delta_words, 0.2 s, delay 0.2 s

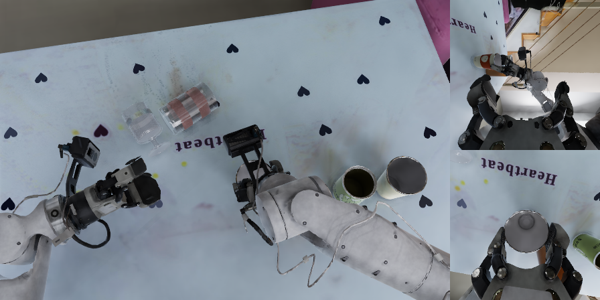R 62 804 225, -18 88 44, 93 0 37, 84. L -123 661 195, 88 0 47, 0 -100 0, 119. Camera 904, 0 94 34, 100 0 0

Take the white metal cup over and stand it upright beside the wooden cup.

R left 1 down 4 away 1 tipaway 0 close 41 L right 0 open 1
